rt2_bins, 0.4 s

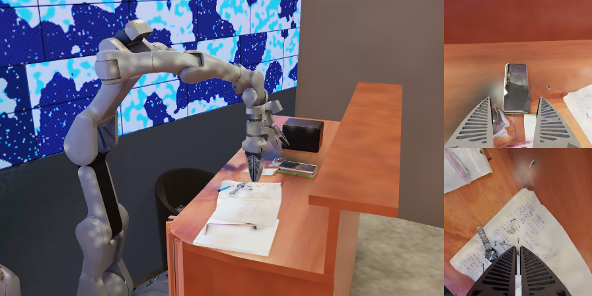R 500 45 55, 6 -14 -99, 88 -47 12, 7. L 554 307 107, 59 -6 -81, -8 -100 1, 95. Camera 966 -1674 837, -31 89 -34, 94 33 0

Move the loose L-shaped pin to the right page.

0 128 128 127 128 128 128 238 116 130 142 128 127 128 51
